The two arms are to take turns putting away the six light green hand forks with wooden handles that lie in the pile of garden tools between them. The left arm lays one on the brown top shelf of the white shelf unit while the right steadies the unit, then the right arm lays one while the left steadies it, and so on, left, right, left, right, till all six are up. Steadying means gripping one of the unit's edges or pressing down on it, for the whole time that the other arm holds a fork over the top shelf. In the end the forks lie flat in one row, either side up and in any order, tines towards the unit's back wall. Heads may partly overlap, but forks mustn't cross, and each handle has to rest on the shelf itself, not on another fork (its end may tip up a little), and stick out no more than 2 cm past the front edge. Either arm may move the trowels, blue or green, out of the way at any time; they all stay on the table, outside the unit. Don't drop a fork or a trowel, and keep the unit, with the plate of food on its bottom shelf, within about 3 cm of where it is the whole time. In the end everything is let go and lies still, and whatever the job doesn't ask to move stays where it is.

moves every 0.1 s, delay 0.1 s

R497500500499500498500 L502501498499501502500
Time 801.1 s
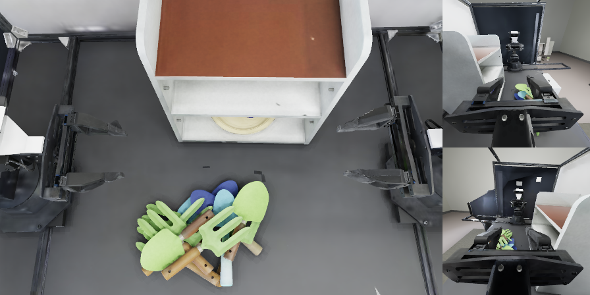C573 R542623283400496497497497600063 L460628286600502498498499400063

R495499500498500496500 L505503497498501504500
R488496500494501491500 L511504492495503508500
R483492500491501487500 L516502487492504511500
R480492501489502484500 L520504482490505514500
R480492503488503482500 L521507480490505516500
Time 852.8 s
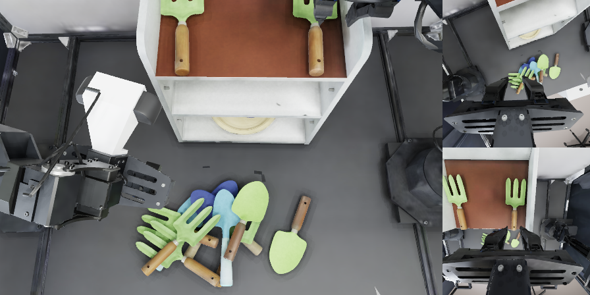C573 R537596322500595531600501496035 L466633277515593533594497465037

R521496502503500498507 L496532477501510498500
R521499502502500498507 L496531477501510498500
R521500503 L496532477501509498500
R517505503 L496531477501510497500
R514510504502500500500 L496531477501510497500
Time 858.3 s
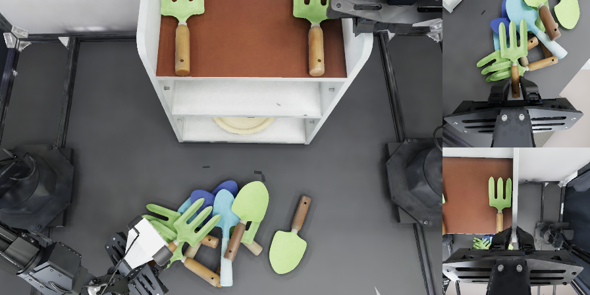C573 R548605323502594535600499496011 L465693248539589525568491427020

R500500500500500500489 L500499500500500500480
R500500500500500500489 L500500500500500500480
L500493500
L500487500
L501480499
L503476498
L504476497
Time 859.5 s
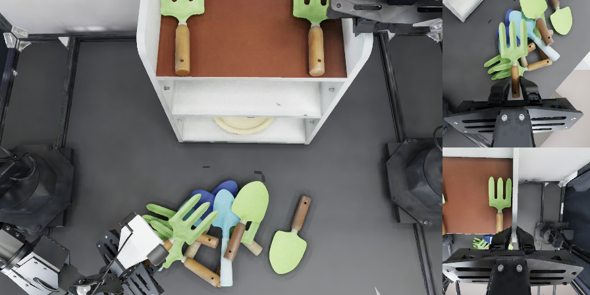C573 R548605323502594535600499496011 L464683249537589526568493427020

L504486497
L504486497
L504488497
L504491497
L504494497
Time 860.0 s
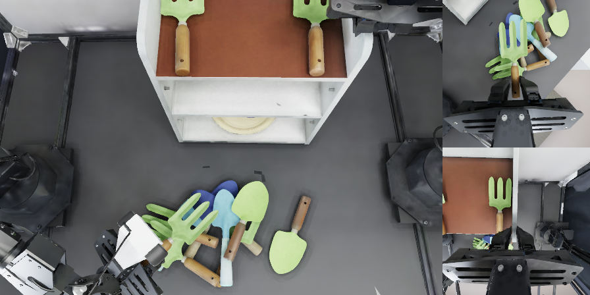C573 R548605323502594535600499496011 L464680249537589526568493427020

L504494497
L504494497
L503495497
L501498499
hold
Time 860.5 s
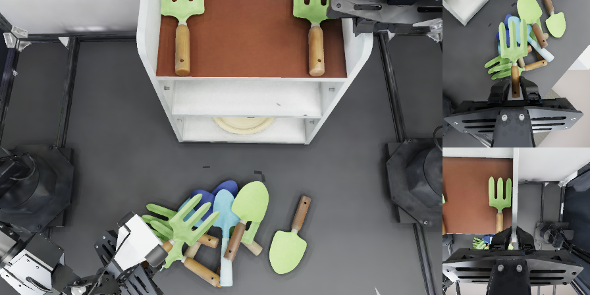C573 R548605323502594535600499496011 L465679248538589525568491427020

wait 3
L503494502500499499490
L505488505500497499490
L510472512501492499490
L514460518503488498490
L518449523504485498490
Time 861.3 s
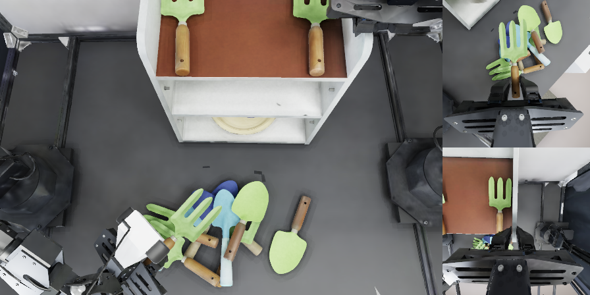C573 R548605323502594535600499496011 L468671251538588529573491432020

L519444524504484498490
L520441526504483498490
L520440525504483498490
L520442526505484499490
L520444526506483500490
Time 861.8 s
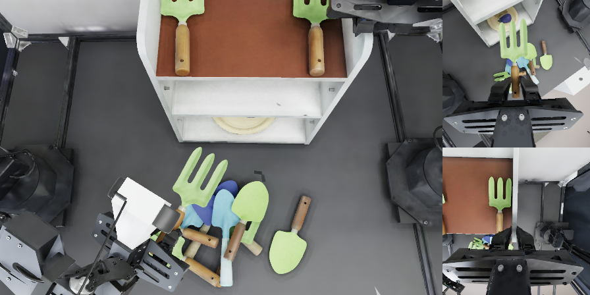C573 R548605323502594535600499496011 L476647260533585541586491449020

L521444526506483500490
L521444526505483500490
L521445527505483500490
L520445529506483500490
L518452538505484501490
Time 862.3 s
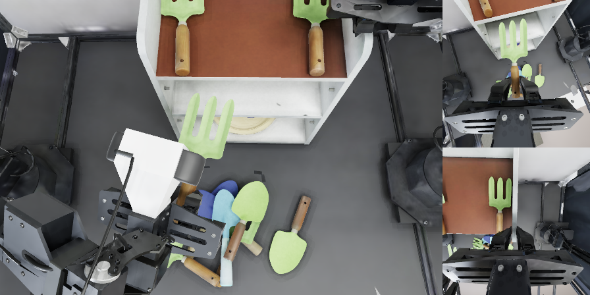C573 R548605323502594535600499496011 L486618272521580555596493473020

L516459546504485502490
L510475550503488503490
L506488547502491503490
L504496543501494503490
L503499529501496502490
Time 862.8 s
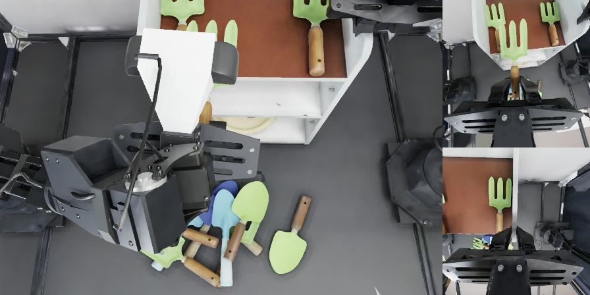C573 R548605323502594535600499496011 L491607290510579560599497487020

L502502529500497502490
L502503533500498503490
L502504540500497504490
L502504533500497503490
L503505532500497502490
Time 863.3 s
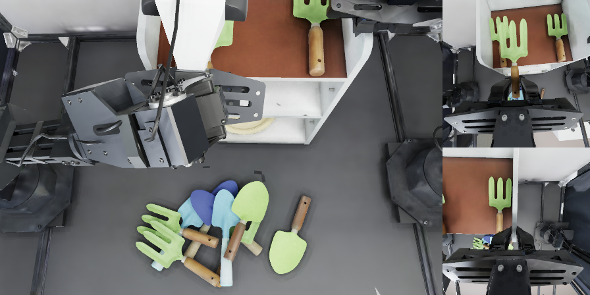C573 R548605323502594535600499496011 L491607306502580560600502493020

L503504533500498502490
L503504538500498503490
L502503532500498502490
L502510525499497503490
L502514518498498503490
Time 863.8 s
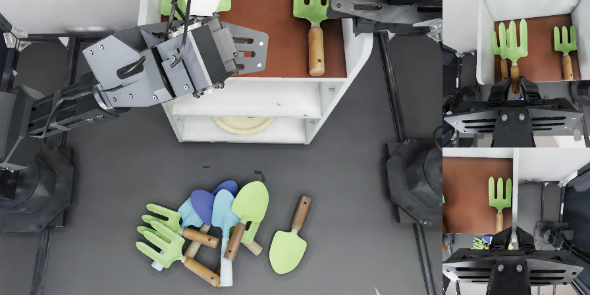C573 R548605323502594535600499496011 L491608319498580560600505496020

L503516515498498504490
L502516514499498504490
L502514512499498504490
L502512510499499503490
L502512506499499503490
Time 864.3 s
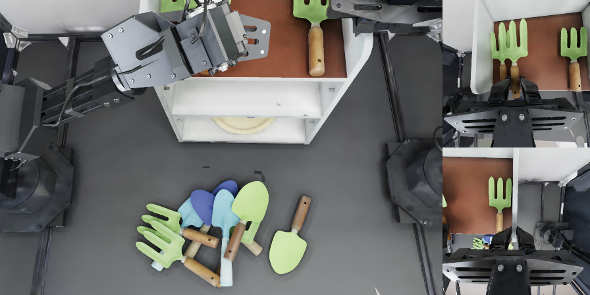C573 R548605323502594535600499496011 L492612325494581558600509498020

L501512504
L501513503499499503490
L501512503499498502490
L500509503
L500508502
